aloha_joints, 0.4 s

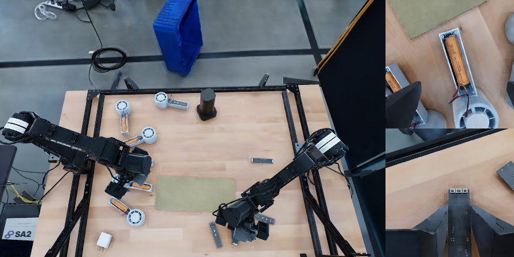R joints 34 111 53 -1 -22 -32, -276 -145 14, -58 20 -79, 34 94 -1, 19. L joints -14 76 50 -55 6 15, -75 232 99, -14 -11 -98, -87 49 7, 79. Camera -307 14 1035, 42 -1 -91, -2 -100 0
[-0.236, 1.334, 0.874, -0.957, 0.106, 0.260, 0.98, 0.596, 1.931, 0.933, -0.019, -0.390, -0.553, 0.24]

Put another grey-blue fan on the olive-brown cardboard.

[-0.718, 1.405, 0.903, -0.860, -0.034, -0.124, 1.00, 0.596, 1.931, 0.933, -0.019, -0.390, -0.553, 0.05]
